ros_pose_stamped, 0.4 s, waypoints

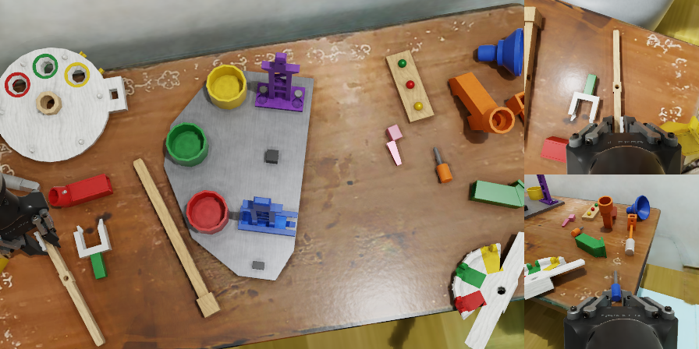R 396 -423 14, 67 43 -61, 52 -85 -3, 15. L 407 300 15, -22 -14 -97, -50 86 -1, 19. Camera 308 -7 864, 23 2 -97, 0 -100 -2
right_pose: {position: {x: 0.3957, y: -0.4228, z: 0.0137}, orientation: {x: -0.866, y: -0.235, z: -0.421, w: 0.132}}
right_gripper: {position: 0.0145}
left_pose: {position: {x: 0.4066, y: 0.3001, z: 0.0151}, orientation: {x: 0.258, y: -0.958, z: 0.038, w: 0.123}}
left_gripper: {position: 0.0187}

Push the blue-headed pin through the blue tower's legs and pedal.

right_pose: {position: {x: 0.3957, y: -0.4229, z: 0.0137}, orientation: {x: -0.866, y: -0.235, z: -0.421, w: 0.132}}
right_gripper: {position: 0.0000}
left_pose: {position: {x: 0.4071, y: 0.3003, z: 0.0454}, orientation: {x: 0.258, y: -0.957, z: 0.039, w: 0.123}}
left_gripper: {position: 0.0198}
